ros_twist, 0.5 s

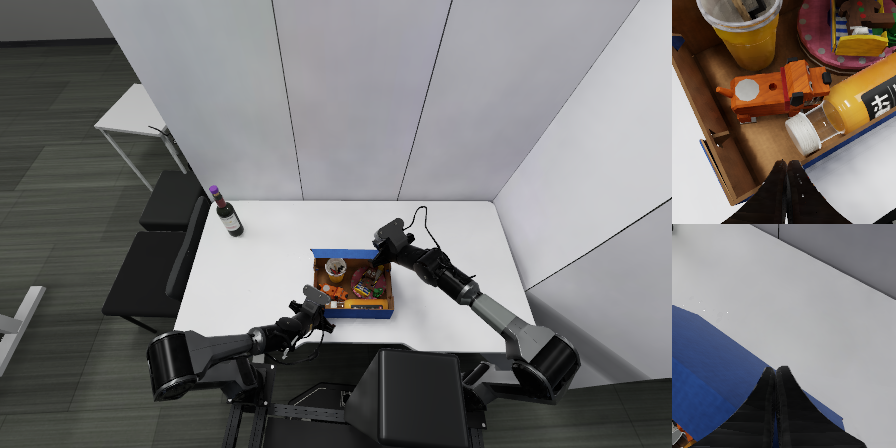R 337 -48 279, 61 47 -64, 60 -80 -1, 0. L 195 112 117, 53 -29 -80, -49 -87 0, 0. Camera -83 47 1022, 55 3 -84, 3 -100 -1

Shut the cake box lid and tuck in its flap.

right_twist: {linear: {x: -0.081, y: -0.002, z: -0.058}, angular: {x: -0.10, y: 0.11, z: 0.15}}
right_gripper: {position: 0.000}
left_twist: {linear: {x: 0.000, y: 0.001, z: 0.000}, angular: {x: 0.00, y: 0.00, z: 0.00}}
left_gripper: {position: 0.000}
